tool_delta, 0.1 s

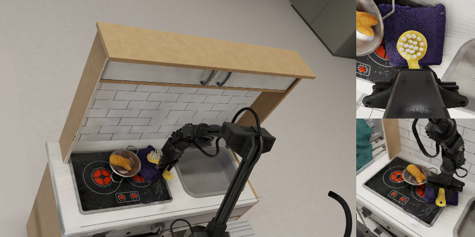R 330 812 650, 0 100 -4, 73 3 68, 23. Camera 912, 30 65 70, 91 -42 0

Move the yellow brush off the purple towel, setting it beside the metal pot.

R502501489498502500477
